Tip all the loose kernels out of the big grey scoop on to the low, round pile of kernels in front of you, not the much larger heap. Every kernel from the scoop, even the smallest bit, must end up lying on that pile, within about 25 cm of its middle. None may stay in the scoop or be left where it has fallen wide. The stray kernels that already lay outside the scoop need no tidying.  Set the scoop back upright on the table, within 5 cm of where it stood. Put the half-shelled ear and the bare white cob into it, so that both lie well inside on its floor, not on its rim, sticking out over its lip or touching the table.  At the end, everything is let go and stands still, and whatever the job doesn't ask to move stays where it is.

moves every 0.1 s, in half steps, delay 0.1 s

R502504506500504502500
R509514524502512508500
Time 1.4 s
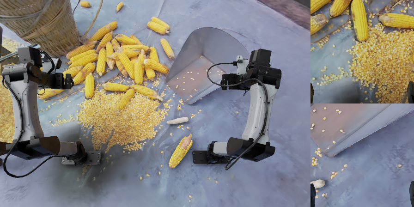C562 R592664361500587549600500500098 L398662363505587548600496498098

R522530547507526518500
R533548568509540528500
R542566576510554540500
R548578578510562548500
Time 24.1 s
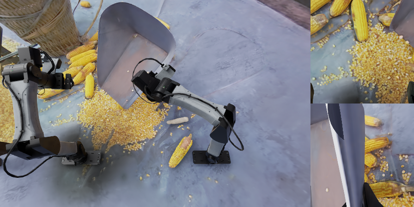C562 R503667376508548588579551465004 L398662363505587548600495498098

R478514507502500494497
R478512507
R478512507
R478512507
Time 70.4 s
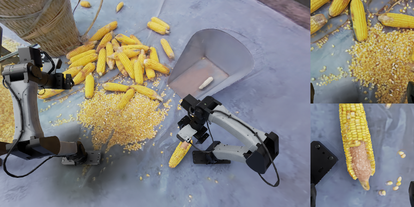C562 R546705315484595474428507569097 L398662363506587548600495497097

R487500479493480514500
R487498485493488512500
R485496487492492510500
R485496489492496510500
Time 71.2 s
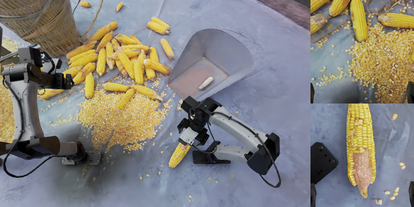C562 R544705312482594471421504561097 L398662363506587548600495497097

R496500498
hold
hold
hold
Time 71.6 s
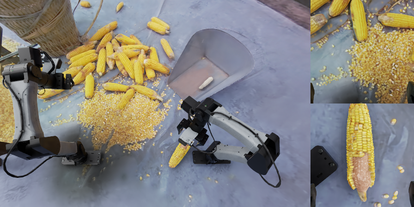C562 R544705312481593469420503560097 L398662363506587548600495497097

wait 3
R498510498
R496518496
R498532490
R495540486498500498500
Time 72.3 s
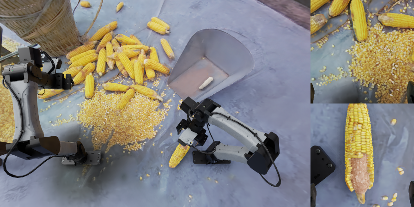C562 R543708312481593470419503559097 L398662363506587548600495497097

R495550480
R493556478500500498500
R493566474
R491570472498502498500
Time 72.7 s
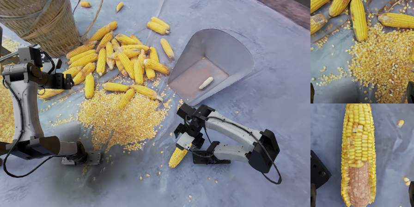C562 R541719309481593470417502556097 L398662363506587548600495497097

R493568472498504496496
R493566474496504496500
R495558476496506494500
R497550478496506494500
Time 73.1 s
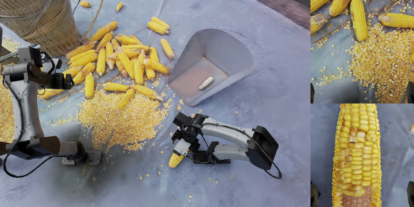C562 R539729306481594470416501555094 L398662363506587548600495497097

R497538482496508496500
R499530486496508496500
R500518490498506496494
R502508494498504496494
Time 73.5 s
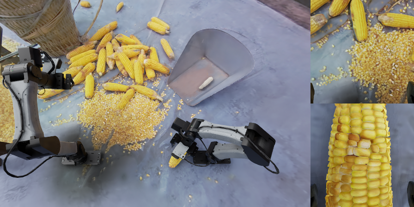C562 R538736303482594469417503556091 L398662363506587548600495497097

R500502496498504498488
R500500498498504498488
R500500498500504500488
R500500498500504500488
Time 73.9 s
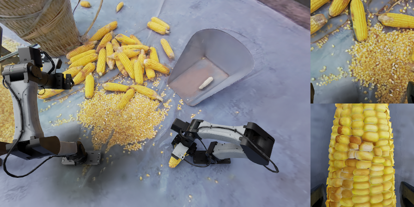C562 R538736303483594469417503556076 L398662363506587548600495497097

R500500500500502500488
R498498500500502500488
R498498500500500500488
R498498500500500500488
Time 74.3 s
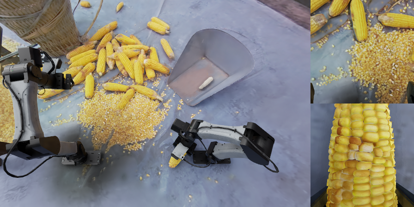C562 R539737303483594469418504557059 L398662363506587548600495497097

R500498500500500500494
R500498500500500500494
R498486502500500500494
R496472502500500500504
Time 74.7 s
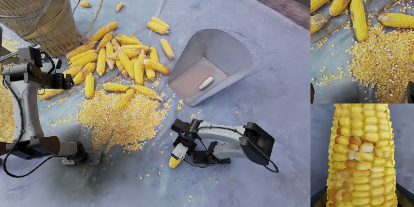C562 R539737303483594469418504557059 L398662363506587548600495497097

R490446508
R477422521504502510500
R470404541509510514500
R477398553509518512500
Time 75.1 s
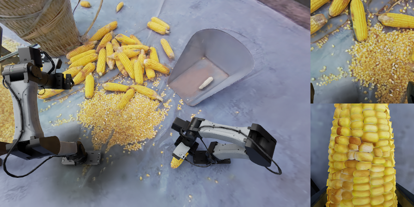C562 R540730302487593467419509558059 L398662363506587548600495497097

R481406563507524512500
R485418569509526512500
R489436559506520510500
R490446549506514508500
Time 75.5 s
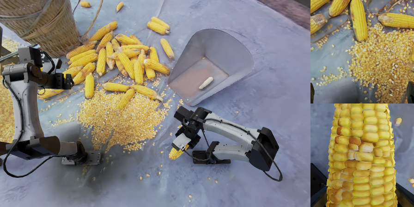C562 R540717309481593470428507569059 L398662363506587548600495497097

R490464535506508508500
R489476525506504508500
R493484516504500506500
R493484516504500506500
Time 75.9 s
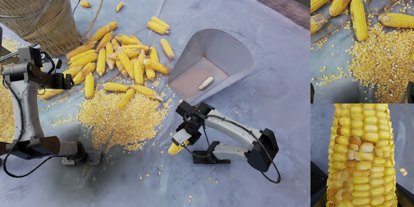C562 R540714312479593472431506572059 L398662363506587548600495497097

R493484516504500506500
R491484516504500506500
R493486512504500504500
R494492506
R498496504
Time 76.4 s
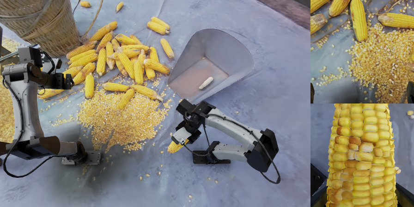C562 R539712314477594473431503572059 L398662363506587548600495497097

hold
hold
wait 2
R502500506500504500500
R503502512500510500500
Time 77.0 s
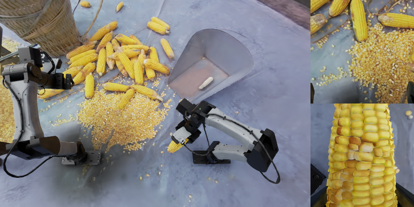C562 R539712314476594474431503573059 L398662363506587548600495497097

R503502522500518500500
R503502530500524500500
R506502540500534500500
R506502550500540500500
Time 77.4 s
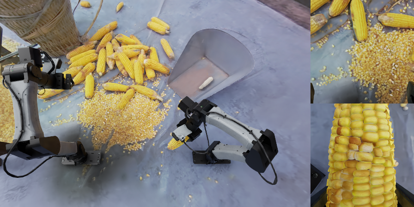C562 R540712317475594475438504578059 L398662363506587548600495497097

R507500558500546500500
R507502562500550500500
R507502564500552500500
R509502562500554500500
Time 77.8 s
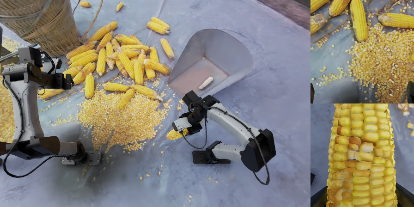C562 R542712327468593483461503592059 L398662363506587548600495497097

R509502562498554498500
R509500564498556498500
R509502566500556498500
R511502566500558498500
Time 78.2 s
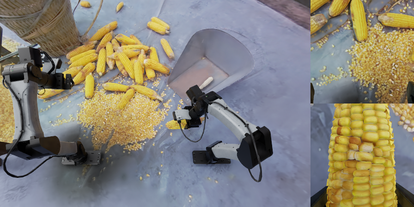C562 R544713336465593491483504599059 L398662363506587548600495497097

R513502565500558498500
R513502565498558498500
R513500565498558498500
R513500567500558498500
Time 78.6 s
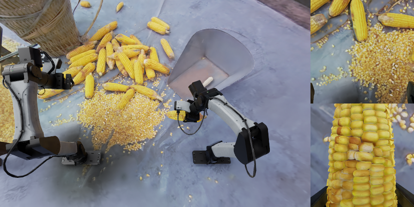C562 R545713346465594501514504599059 L398662363506587548600495497097

R515500569500560498500
R515500569500560498500
R515502567500560498500
R515500567502560498500
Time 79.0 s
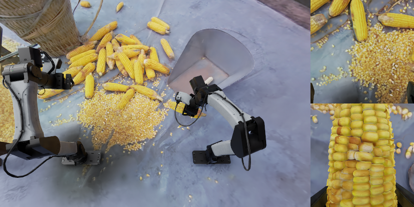C562 R547714354467594509538504593059 L398662363506587548600495497097

R517500569502560498500
R519498571502562498500
R519498571502562498500
R519498571502562498500
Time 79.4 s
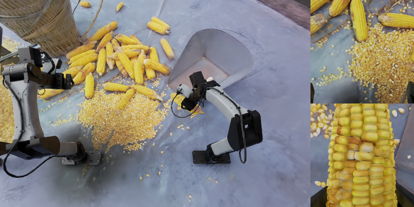C562 R548714365472594518564504577059 L398662363506587548600495497097

R520498573502562498500
R522498573504562498500
R522498573504564498500
R524496573504564498500
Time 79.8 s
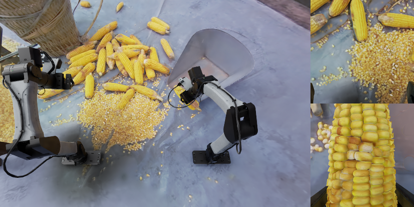C562 R549715373478595523581505559059 L398662363506587548600495497097

R524496575506564498500
R524496575506564496500
R526496575506564496500
R526496573506564496500
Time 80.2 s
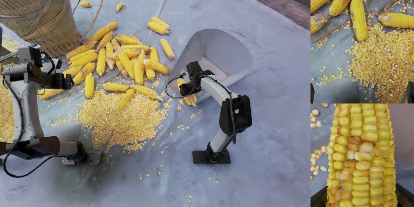C562 R550716385486595528595505531059 L398662363506587548600495497097

R529496571506564496500
R529496569506564494500
R529494571506564494500
R529494571506564494500
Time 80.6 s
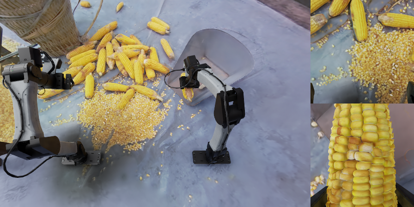C562 R551716393494595530600504507059 L398662363506587548600495497097

R530494573508566494500
R531494571508566494500
R534496572508566492500
R536496572508564492500
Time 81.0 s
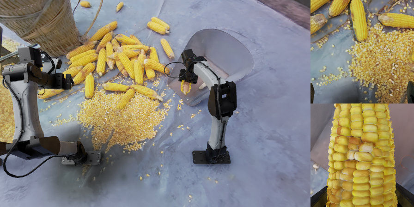C562 R552717405505596528597502475059 L398662363506587548600495497097

R546508576510556492500
R556520575510548492500
R557524565510540492500
R563532557508528490500
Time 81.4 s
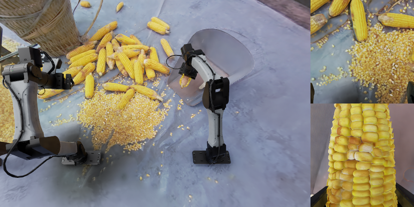C562 R555720415510596527590503456059 L398662363506587548600495497097

R565534553506520490500
R560530547506512490500
R558532545506508490500
R552528542506504490500
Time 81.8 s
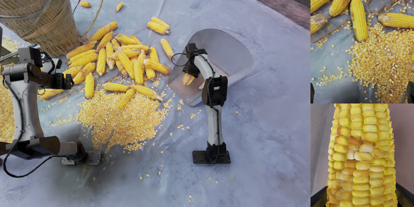C562 R563727422513596525585502447059 L398662363506587548600495497097

R544524542508502490500
R536516532506502490500
R529514525506500492500
R523514521506500492500
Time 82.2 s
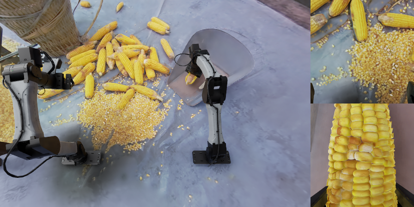C562 R568732427514596526584502446059 L398662363506587548600495497097

R521514517506500492500
R519518513504502492500
R516516509502502492500
R514518505502502492500
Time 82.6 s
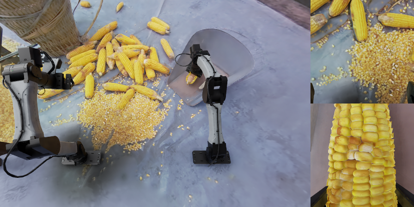C562 R570734429514595527585503447059 L398662363506587548600495497097

R514518507502502492500
R512516505502502492500
R514520501500502492500
R514518501502502492500
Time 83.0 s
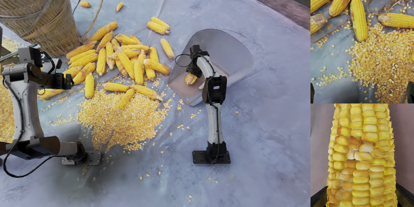C562 R570736430514595527585503447059 L398662363506587548600495497097

R514512499502502492500
R514512495498502492500
R514510493498502492500
R514508495498502492500
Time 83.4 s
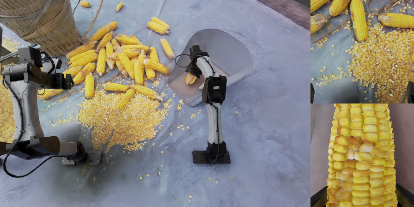C562 R570737431514595529585503447059 L398662363506587548600495497097

R514508493498502492500
R514508493498502492500
R514508493498502492500
R514508493498502492500
R512508493498502492500
R512508493498502494500
R510508494
R510506494
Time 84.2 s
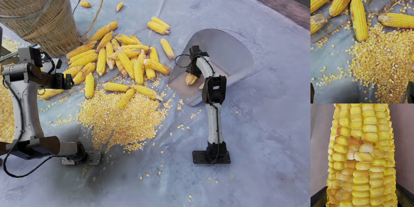C562 R570737431516594529585502447059 L398662363506587548600495497097

R508506494
R508506494
R508506496
R506506496
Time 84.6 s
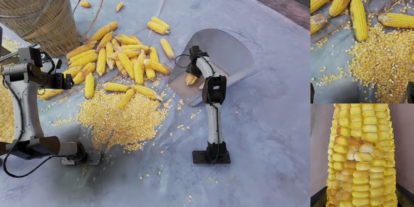C562 R570737431516594529585502447059 L398662363506587548600495497097

R506506496
R506504498
R504504498
R504504498
R504504500
R502504500
R502504500
R502504500
R502504500
R502504500
R502504500
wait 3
R502504500500502500524
R502504500500500500524
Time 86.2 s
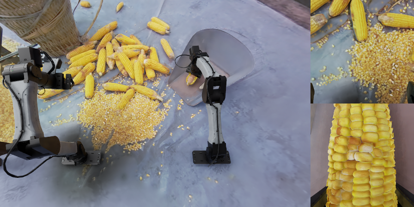C562 R572737430519594528584499446069 L398662363506587548600495497097

R494502502500500504514
R474494507504496506500
R474492507504496506500
R474492507504496506500
R476476503504496506500
R478460497502496506500
R471428487502498506500
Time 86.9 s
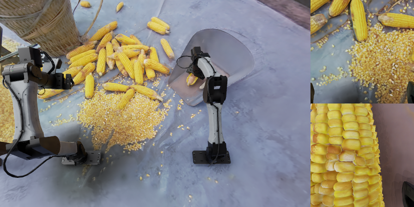C562 R575739429520594526583497445083 L398662363506587548600495497097

R467394484506496506500
R463360474510496506500
R460332466516496505500
R465354482520498505505
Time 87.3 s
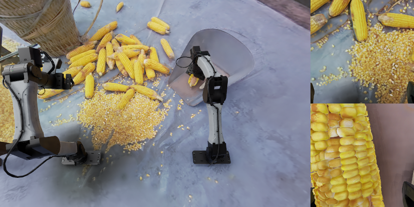C562 R572729422520596520583494445083 L398662363506587548600495497097

R466364460518498505505
R467384430510498504500
R465380406506498502500
R461362406510498504500
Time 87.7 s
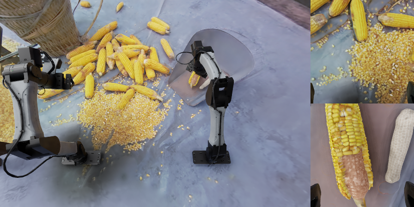C562 R569716415519596523584496445087 L398662363506587548600495497097

R463356406514498503507
R467362405514500501507
R472378409510500502506
R474390415510500502500
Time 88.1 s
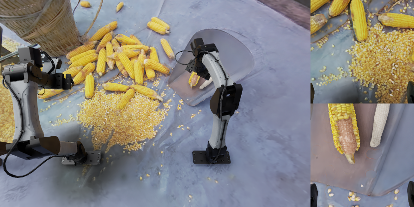C562 R565697399519595524584497446095 L398662363506587548600495497097

R479412435510500502500
R484424449512500501500
R488444469510500502500
R491458482510500502500
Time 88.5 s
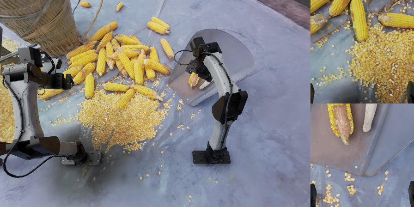C562 R562687389519595524584497445097 L398662363506587548600495497097

R492464490510498502500
R492464492510498502500
R492464492510498502500
R492464492512498501500
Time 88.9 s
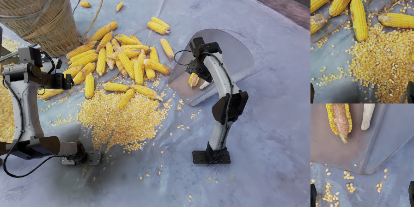C562 R562686388519595523583496445097 L398662363506587548600495497097

R494464496512498501500
R498470498510498502500
R500486502
hold
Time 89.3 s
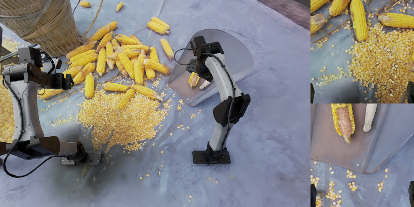C562 R561682387519594528584500445097 L398662363506587548600495497097

R498504502
R498504502
hold
hold
hold
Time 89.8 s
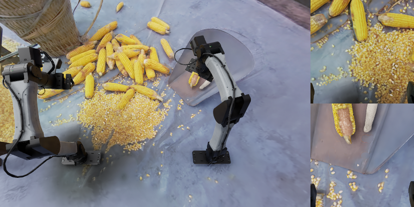C562 R561682387518594529584500445097 L398662363506587548600495497097

hold
hold
hold
hold
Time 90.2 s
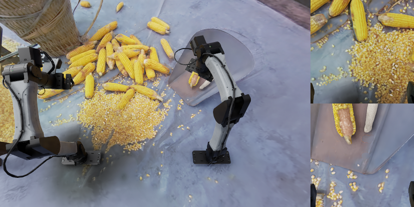C562 R561682387518594529584500445097 L398662363506587548600495497097

hold
hold
hold
hold
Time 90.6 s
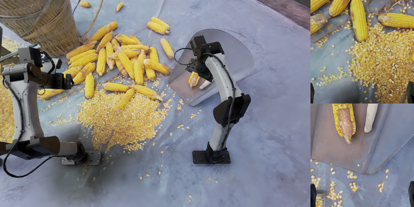C562 R561682387518594529584500445097 L398662363506587548600495497097

hold
hold
hold
hold
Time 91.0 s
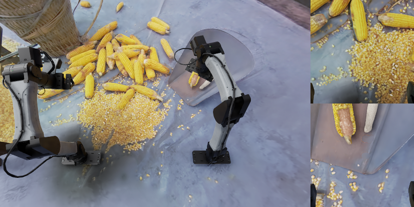C562 R561682387518594529584500445097 L398662363506587548600495497097

done
